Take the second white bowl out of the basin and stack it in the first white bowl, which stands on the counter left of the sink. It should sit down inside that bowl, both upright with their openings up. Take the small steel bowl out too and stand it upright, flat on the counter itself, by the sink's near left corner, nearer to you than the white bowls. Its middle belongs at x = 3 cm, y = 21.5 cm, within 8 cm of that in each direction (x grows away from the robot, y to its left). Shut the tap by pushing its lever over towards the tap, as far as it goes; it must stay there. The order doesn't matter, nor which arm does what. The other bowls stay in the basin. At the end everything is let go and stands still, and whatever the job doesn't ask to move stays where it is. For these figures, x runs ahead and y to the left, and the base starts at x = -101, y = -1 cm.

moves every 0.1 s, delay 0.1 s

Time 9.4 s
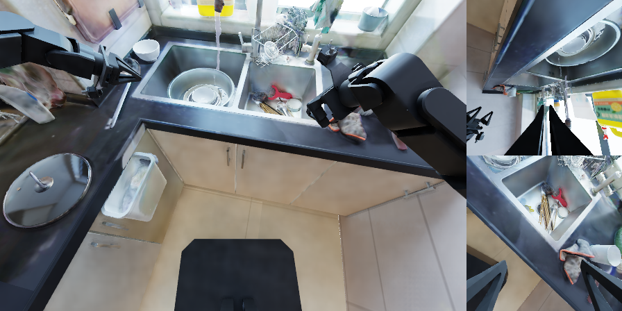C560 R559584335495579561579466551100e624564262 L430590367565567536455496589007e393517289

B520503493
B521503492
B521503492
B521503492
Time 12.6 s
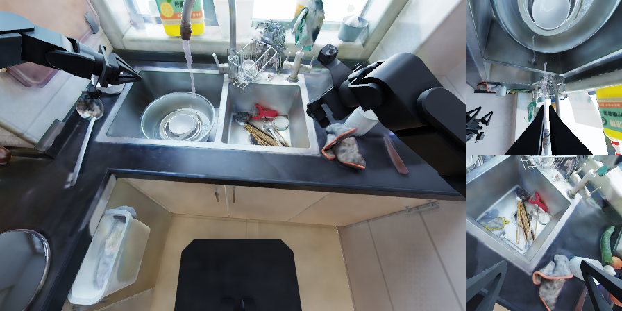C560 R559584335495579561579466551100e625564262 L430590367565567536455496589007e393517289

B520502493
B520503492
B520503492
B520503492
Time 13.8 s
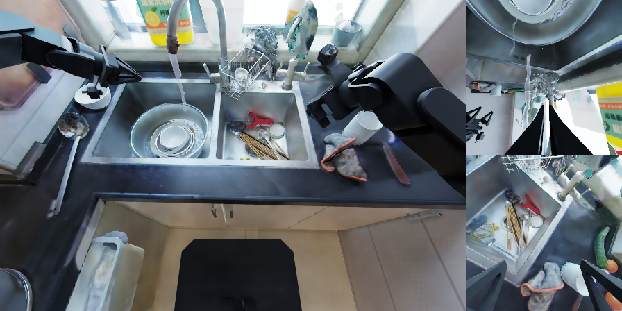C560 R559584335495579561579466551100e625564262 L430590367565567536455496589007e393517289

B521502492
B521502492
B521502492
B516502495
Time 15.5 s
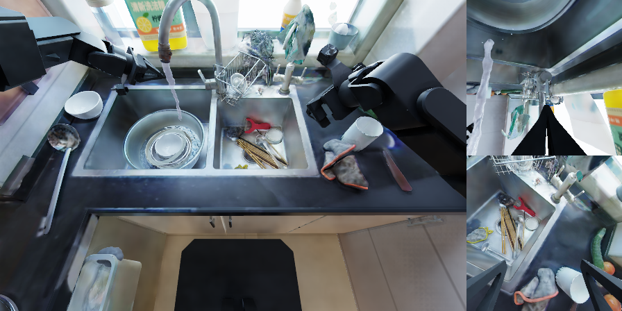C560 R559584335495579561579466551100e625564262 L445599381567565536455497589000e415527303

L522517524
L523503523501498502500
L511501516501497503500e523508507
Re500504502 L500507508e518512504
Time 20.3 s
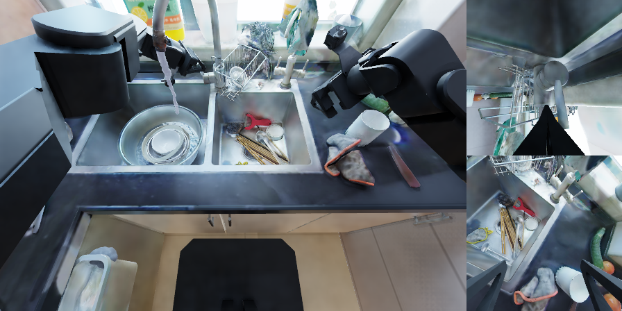C560 R559576335495579561579466551100e625562264 L476601394565566538454495589000e447534312

L483502498
L477503498499499502500
L476504498
L476504498
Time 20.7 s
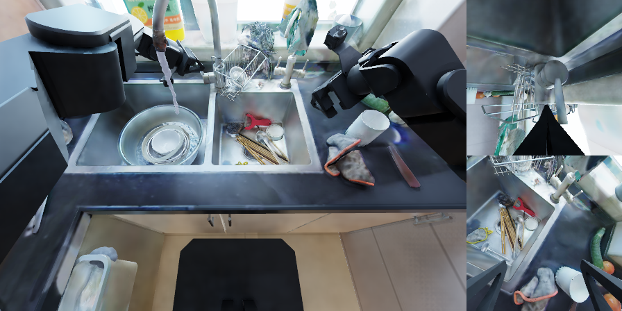C560 R559576335495579561579466551100e625562264 L474600393567565537455496589000e446534312

L477503499
L481503499
L483496501
L485500501
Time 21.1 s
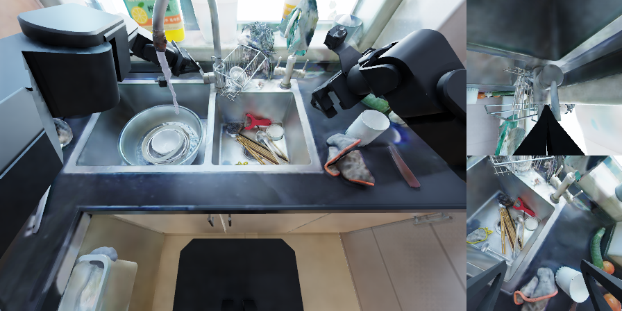C560 R559576335495579561579466551100e625562264 L472600392567565536455497589000e444534312

L485505502
L483502501
L483505502
R500502500 L484509502
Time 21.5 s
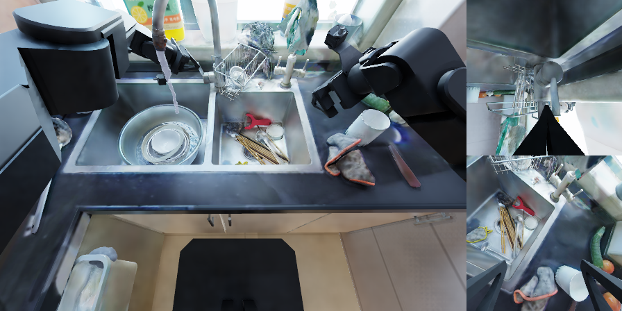C560 R560576335496580560579466551100e625561265 L471598392567566535456497590000e444533312

L483502504e495507500
R498505500 L484509502e494510500
R499505499e500509502 L483515500499498503500
R498503500 L482503502e493507500
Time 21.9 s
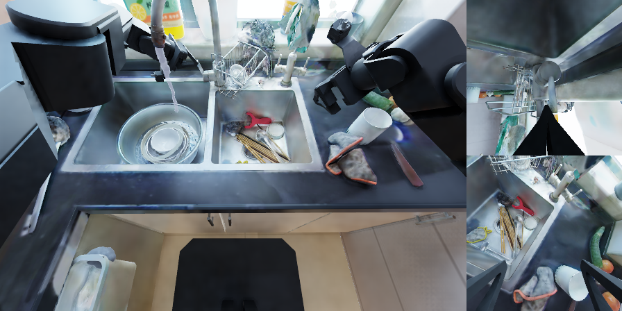C560 R560573335496580560579466551100e625560265 L469595393566566536456496590000e444531312

R498504500e502502506 L485506501
R499503499e502504506 L485508501
Re502505504 L486512501
R502499501e502505503 L487511502e495511499
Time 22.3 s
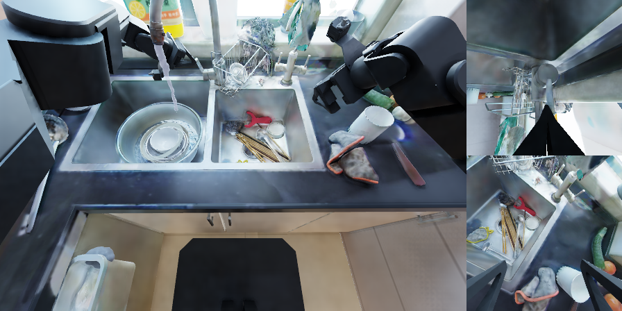C560 R559570335495579560579466551100e625559266 L468594393566566536455496589000e443530312

R501506500e502508500 L488512501e496511499
R501510499e501509498 L489512500e496510499
R501507498 L488511499
R501503500 L488508499
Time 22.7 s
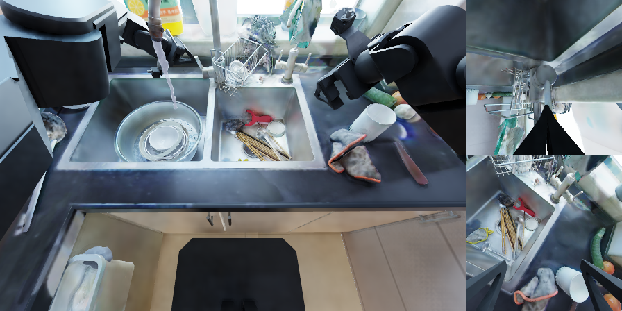C560 R559570335495580560579466551100e625558267 L469593394566566536455496589000e443530312

R500502501 L488509500
R501502500 L488508499
L488507499
L488507499
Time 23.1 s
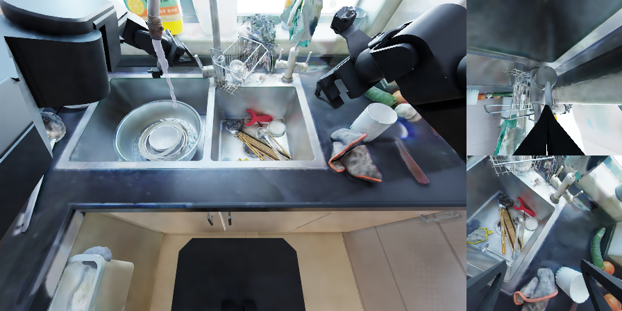C560 R559569335495579561579466551100e625558267 L469593394566566536455496589000e443530312

L488507499
L488507499
L490504500
L493504500
L496504500
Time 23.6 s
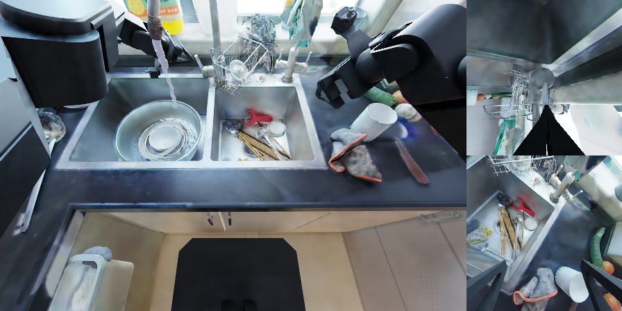C560 R560569335495579561579466551100e625558267 L466593394565566537454495589000e442530312

L498504499
L499504499
L499504500
L499503500
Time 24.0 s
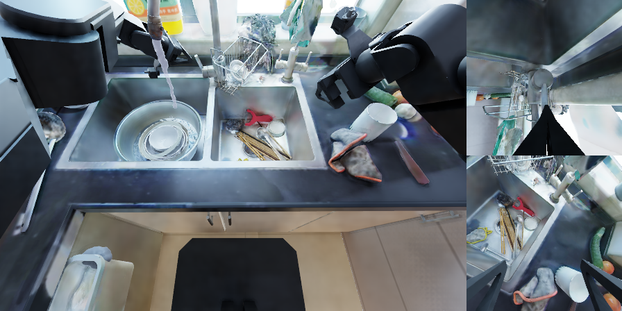C560 R560569335495579561579466551100e625558267 L466593394565567537454496589000e442530312

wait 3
L505501502
L510501503
L515501503
L518501503
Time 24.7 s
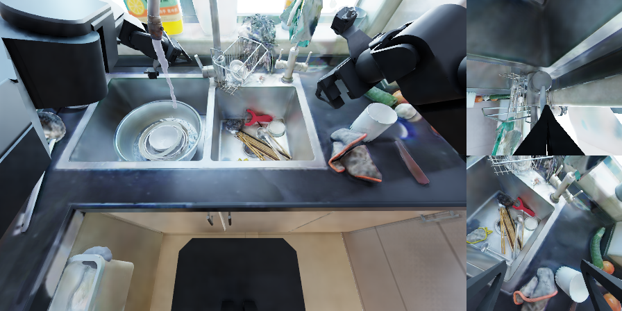C560 R560569335495579561579466551100e625557267 L465594394563568538453495588000e443530312

L523496503
R501502501e500503500 L521501503502502498500
R501508499 L520501502501502498500
R501507499 L519500501
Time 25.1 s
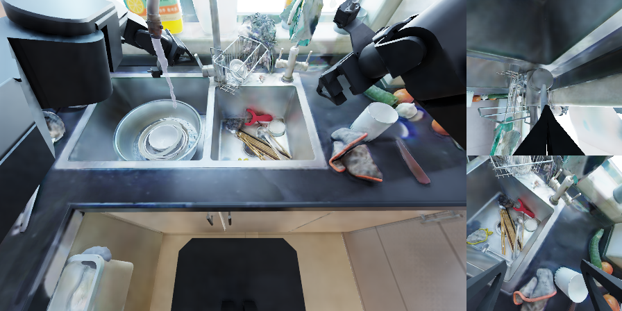C560 R559567335494579561579466551100e626556267 L468593395564567538452495588000e444530312

R501506499 L522500501
R501506499 L523495502500502498500
R501506499 L520499501500502498500
R500504499 L521500501501503498500
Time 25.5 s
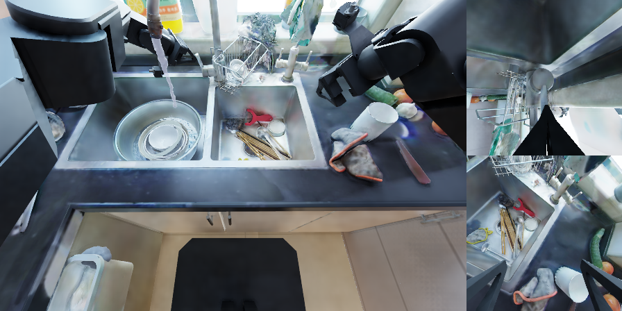C560 R560568335495579561579466551100e626556268 L470593396563568538452495588000e445530313

R499502500 L522500501500503498500
L524500502500503498500
R501504501e500505498 L522500502501503498500
R500509500e498511495 L520500502502502498500
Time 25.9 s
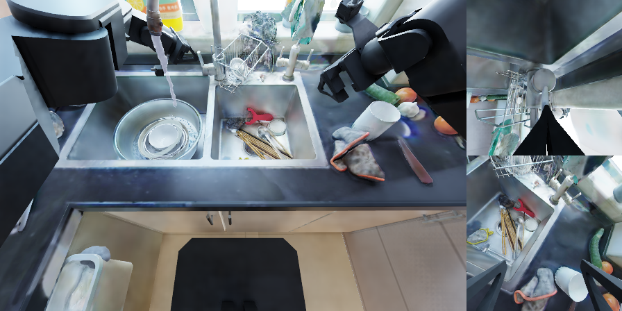C560 R559565335495579561579465551100e627553268 L472592396563568538452496588000e446529313

R500509499 L517500500
R498501501 L516498500
R498500502 L516498499501503499500
R498500502 L516498499501503499500
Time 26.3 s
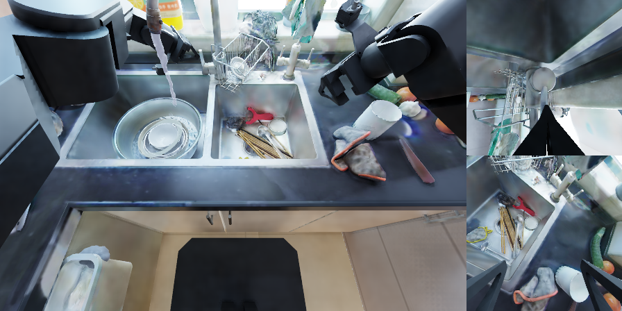C560 R560566335496579561579466551100e627554268 L472591396564567539452495588000e446529313

R498500502 L515498499
R498500501 L512499499
R498500501 L509500499
L508500499
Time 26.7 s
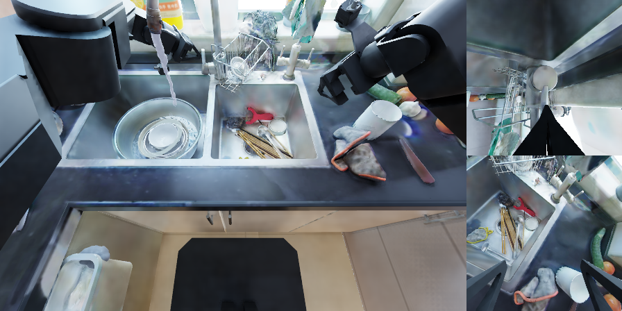C560 R560566335495579561579466551100e626554268 L474591397564567539452495588000e447529313

L507500499
L507500499
L506501499
L506501499
L505501499
L505501499
L505501499
L505501499
L505500499
L505500499
L505501499
L505501499
L493500497
L481499494
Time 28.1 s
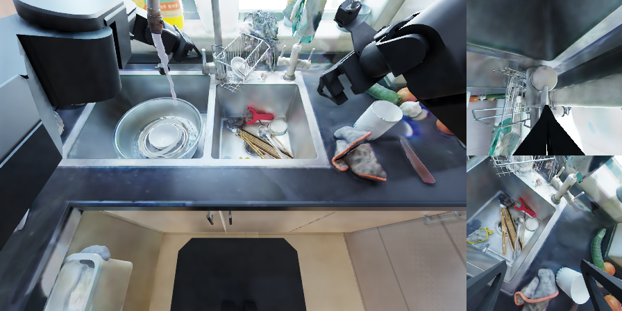C560 R559566335495579561579466551100e626554268 L474591397564567539453494588000e446529313

L467498491
R500502498 L453497490498499502500e446488491
R500497498 L441494492498496504500e443486490
R498497500 L440488492500497502500
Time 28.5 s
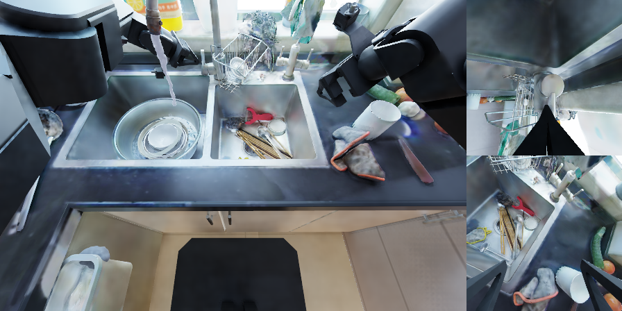C560 R560567335496579561579465550100e626555268 L467593392566567533457497590000e438528311

R498499499 L444495491499498507500
R498499499 L448499487498498508500
R498499499 L447500484497498509514
R498499499 L443498482497498510505
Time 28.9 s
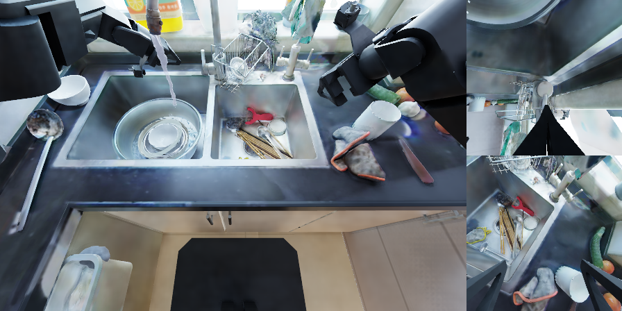C560 R560567335496579561579465550100e626555268 L453592387560574531458495591001e425523308

R498499499 L446499483497498510500
R498499499 L453502478497499510500
L456505473497498512507
L459506468496499511507
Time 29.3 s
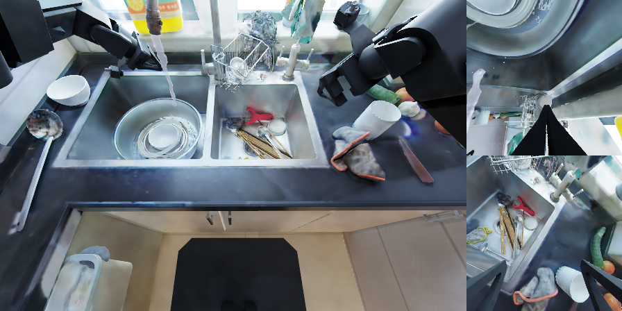C560 R560567335496579561579466550100e626555268 L439594380547584528460492591001e414518303

L469507464496500509509
L475511464496499510508
L480511460496500509505
L482512460496500508508
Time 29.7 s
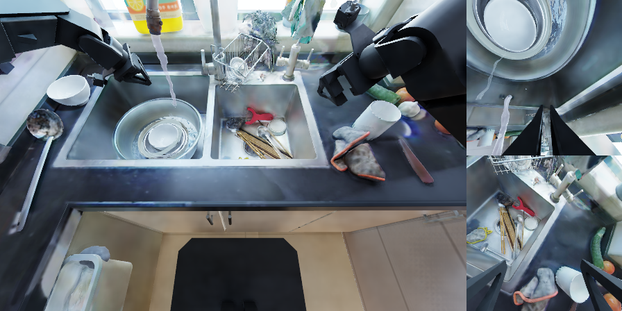C560 R560567335496579561579466550100e626555268 L433598367535591522463492592010e402514296

L485513460496500508508
L486514461496500509505e473503476
L488517462496500510507e476507479
L491520466497498507506
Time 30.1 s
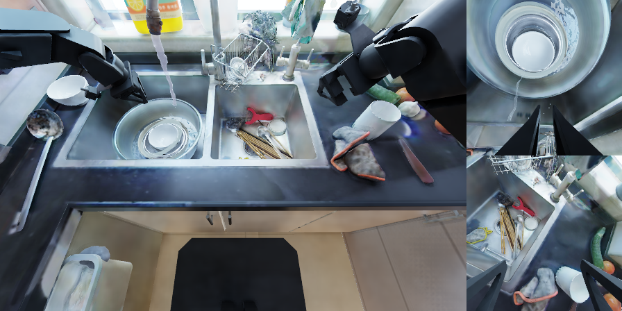C560 R560567335496579561579466550100e626555268 L431603355522596518466490593018e396514291

L492527462495499509500
L493531467495499510500
L496534471495500510500
L498536475494499510500
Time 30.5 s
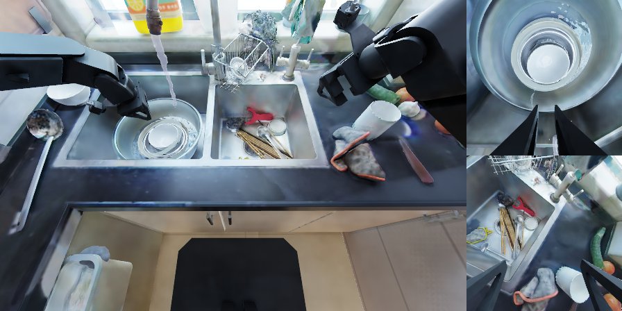C560 R560567335496579561579466550100e626555268 L432613344509599514468490594021e394518290

L502535480495499508500e505522505
L503530486496500506500e505522504
L499526490497499504500
L494519496499498505500
